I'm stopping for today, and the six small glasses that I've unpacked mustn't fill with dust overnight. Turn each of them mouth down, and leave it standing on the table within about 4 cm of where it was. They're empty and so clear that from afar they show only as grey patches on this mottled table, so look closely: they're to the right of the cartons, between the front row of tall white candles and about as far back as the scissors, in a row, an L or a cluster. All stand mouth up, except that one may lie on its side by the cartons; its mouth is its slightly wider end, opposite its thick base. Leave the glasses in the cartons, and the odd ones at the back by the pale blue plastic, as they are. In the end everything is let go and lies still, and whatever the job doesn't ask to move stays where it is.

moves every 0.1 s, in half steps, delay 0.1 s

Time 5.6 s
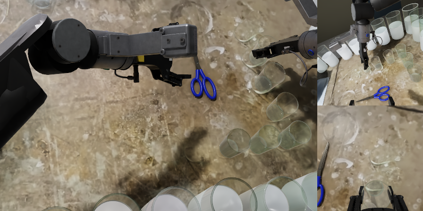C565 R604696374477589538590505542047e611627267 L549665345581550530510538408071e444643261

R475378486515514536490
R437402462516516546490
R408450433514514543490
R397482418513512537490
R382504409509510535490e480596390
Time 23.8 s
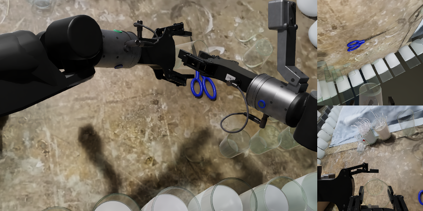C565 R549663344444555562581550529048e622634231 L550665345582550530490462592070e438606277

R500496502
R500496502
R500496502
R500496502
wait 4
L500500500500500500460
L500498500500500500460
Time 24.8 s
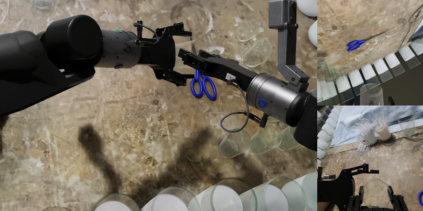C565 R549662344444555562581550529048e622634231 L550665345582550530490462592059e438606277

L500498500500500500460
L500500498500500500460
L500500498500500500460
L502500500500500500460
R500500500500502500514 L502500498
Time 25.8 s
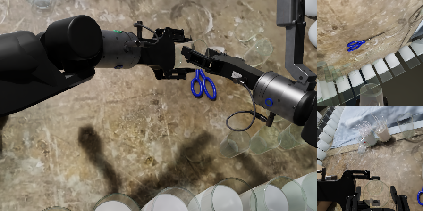C565 R552658343443554562581551529060e623633229 L550666345581550530489463592046e438607277

R532462485 L500498498465480487490
R527470486 L498498502446466481490
R515488491 L500500504426454473490
R506500497 L500500504413446468490e497566484
R500506498 L498500502409444465490e500574478
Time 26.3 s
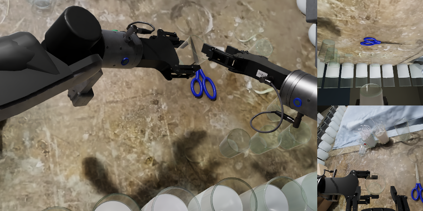C565 R557651341444554562581550530060e624631226 L550666344581551530456519588046e438615275

R500504498 L500498502409442463490
R500504498 L498500502409442465490
R500504498e506488499 L500500500409444463490
Re506486499 L504498496409444463490
L504502498409444465490
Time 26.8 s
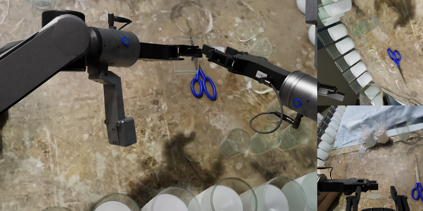C565 R558651340444555562581550529060e625631226 L549666345580551530444582509046e441632269

L506498497411446464490
L506496497409444463490
L504498496411446466490
L507496495417450466490
R496504502 L506496497430458471490e516520483
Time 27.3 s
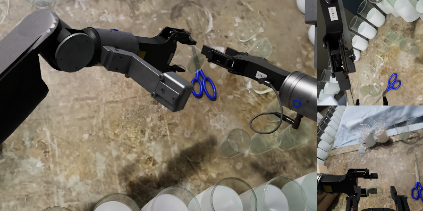C565 R558651340444555562581550529060e625630227 L549666345581551530487564424046e446643262

R492508503 L506496497444466477490e509512491
R481526508 L502496500465476487490
R475536514 L504496498481486492490
R471540511 L504496498492496495490
R473536514 L504496498e487490509
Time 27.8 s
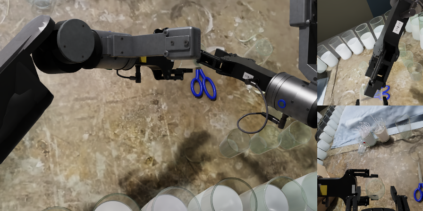C565 R553657342444555562581550529060e625630228 L550666345581551529509539408046e449646260

R479528512 Le483486510
R485520509 L494502503
R493508505 L496500504
R498504504
R502500502
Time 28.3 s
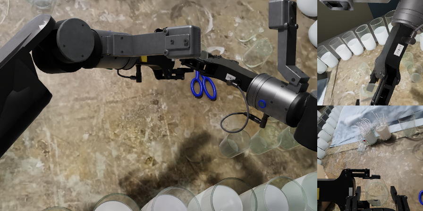C565 R549662344444555562581550530060e624631231 L550665345581550529509539408046e447644261

hold
hold
hold
hold
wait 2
R500502500500500500460
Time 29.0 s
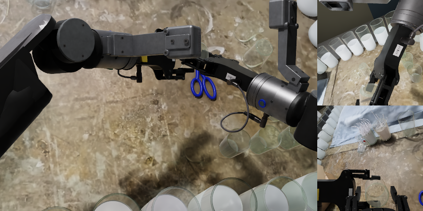C565 R549662344444555562581550529060e624631232 L550665345582550529509539408046e447644261

R500502502500500500460
R500502500500500500460
R498500500500500500460
R498500500500500500460
R500500500500500500460
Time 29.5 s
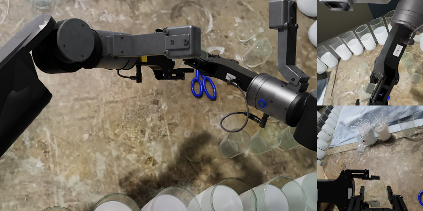C565 R550662344444555562581550529044e624631232 L550665345581550529509539408046e447644261

L500500500500500500526
L500500500500500500526
L500500500500500500522
L500500500500500500506
hold
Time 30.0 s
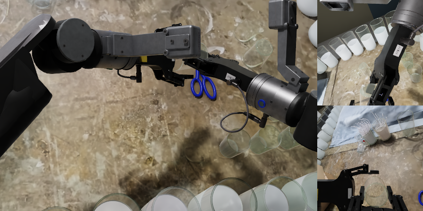C565 R549662344444555562581550529044e624631231 L550665345581550529509539408070e447644261

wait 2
R517510508
R535522513
R576542525
R603554534498500496490
R633544536494498481490 Le487488509
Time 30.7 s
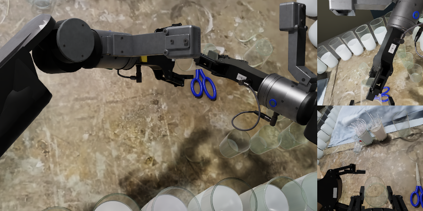C565 R562669348443555561581550530044e626627233 L550665345581550529509539408070e446644261

R640524533491492471490 Le485486511
R645500536491488463490 L496504502
R648496534490488461490
R641502535490486457490e495472556
R635510537490484453490
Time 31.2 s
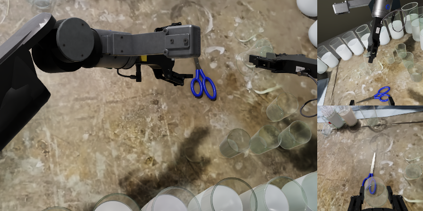C565 R598677353459578547590525537044e628616243 L550665345581550529509539408070e445642262

R579548531492484459490 Le485486509
R538586526492486461490 Le485484511
R501600510492488475490 L496504502
R491586507497494488490
R498562504499498494490
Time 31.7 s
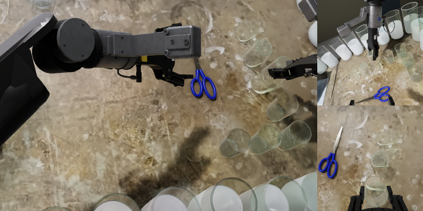C565 R610696358480590538589501546044e623621253 L550665345581550529509539408070e443641263

R498546500
R500528500
R500518500 Le487486509
R502510500 Le489486509
R502506498
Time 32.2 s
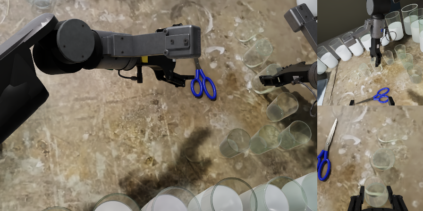C565 R609703358480591537589501546044e621625255 L550665345581550529509539408070e443640264

hold
hold
hold
hold
hold
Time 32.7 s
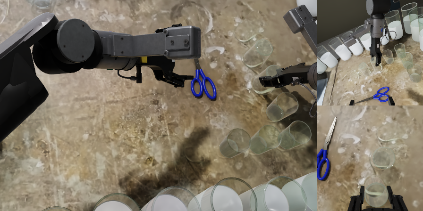C565 R609704358480591537589501546044e620625255 L550665344582550529509539408070e442639264

hold
hold
R502498502500500498521
R502498502500500498521
R500482500500500500519
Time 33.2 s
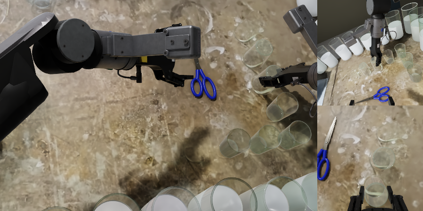C565 R609704358480591537589500546053e621624254 L550665345581550529509539408070e442639264

R500466500
R507442487500496500500
R513426471500492500500
R530452438500486498500
R536488415500482498500
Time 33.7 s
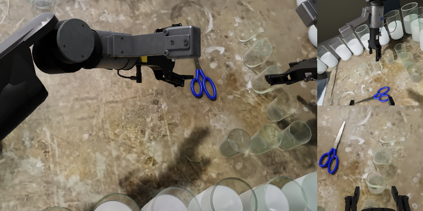C565 R610690353476590538586501552064e626616250 L550665345581550529509539408070e442639264

R538512415496486496500
R532516433495490493500
R520512462496494496500
R512508483
R503504494
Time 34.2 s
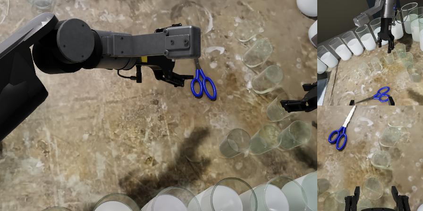C565 R616691340475590535581500558064e631603242 L550665345581550529509539408070e442639264

R500502496
R500502496
R502504498
hold
hold
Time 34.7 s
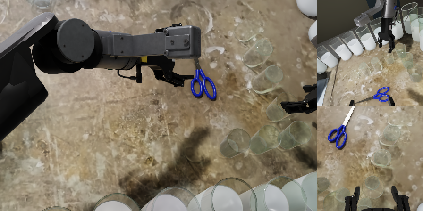C565 R616692340475591534581500558064e631603242 L550665345581550529509539408070e442639264

hold
hold
R496518500
R492536499
R492548499
R496550500
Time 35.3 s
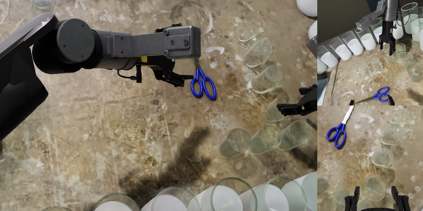C565 R615697339475591534581500559064e630606242 L550665345581550529509539408070e442639264

R498540500
R498528502
R500514502
R500504502
hold
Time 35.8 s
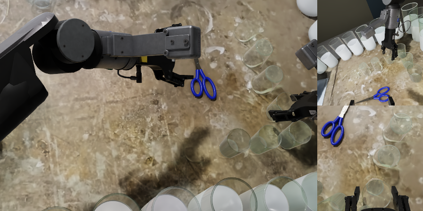C565 R615704339475591534581501558064e629611243 L550665345581550529509539408070e442639264

hold
R502500502500500500460
R502500502500500500460
R500500500500500500460
R500500500500500500460
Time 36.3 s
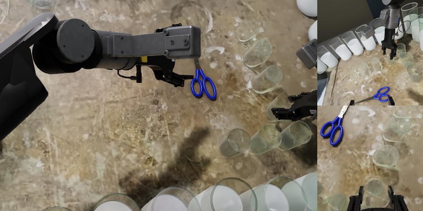C565 R615704340475591534581500558048e629611243 L550665345581550529509539408070e442639264

R500500500500500500460
R500500500500500500460
R500476500
R500452500500502502490
R502404502505510514490
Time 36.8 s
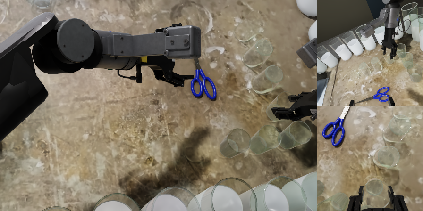C565 R614699340474590534582501558048e630606242 L550665345581550529509539408070e442639264

R502372500508516527490
R473386508509522533490
R432418514508526539490
R386458516508522541490
R371474524509520537490
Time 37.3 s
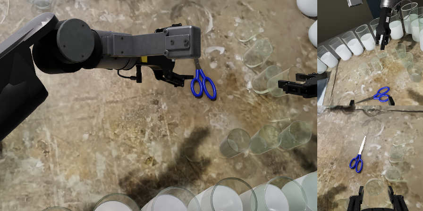C565 R600675344455574550588527540048e631590240 L550665345581550529509539408070e442639264

R353486523509518537490
R349488524509518537490
R346478510507514531490
R347464500506510527490
R375450486505504514490
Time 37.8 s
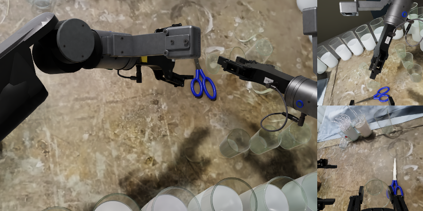C565 R565671348446557562583548528048e631596241 L550665345581550529509539408070e442639264

R404448477501498506490
R438456480
R459466488
R480482496
R492490501
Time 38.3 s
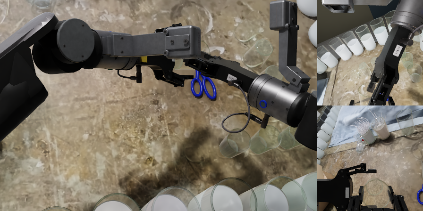C565 R550663344444555562581550529048e631598241 L550665345581550529509539408070e442639264

R498496502
R500496502
R500496502
R500496502
R500496502
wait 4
L500498500500500500460
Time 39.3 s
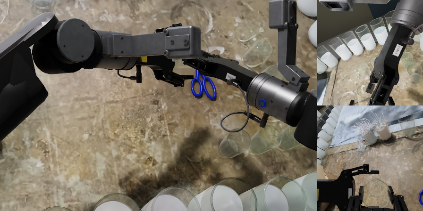C565 R549662344444555562581551529048e631598241 L550665345581550529509539408070e442639264

L500498500500500500460
L500500500498500500460
L500500498498500500460
L500500498500500500460
L502500500500500500460
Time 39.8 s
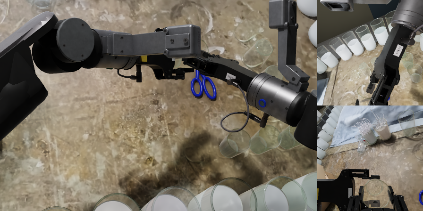C565 R549662344443555562581551529048e631598241 L550665345581550529509538408047e442639264

hold
hold
R500500500500500500514 L500502500
R500502500500500500514
R508492497500500500512
R515482491
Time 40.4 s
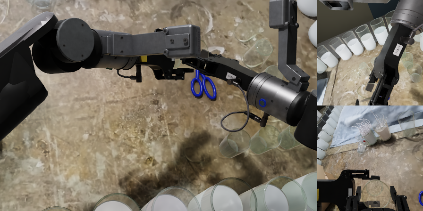C565 R550661344443554562581551529060e631595240 L550665345581550529509538408047e442639265

R528468484 L502500500506504503490
R534460479 L500500500514508505490
R534464483 L500498500535522513490e483474514
R527472486 L498498502554532519490e476464520
R515486491 L491502507576544529490
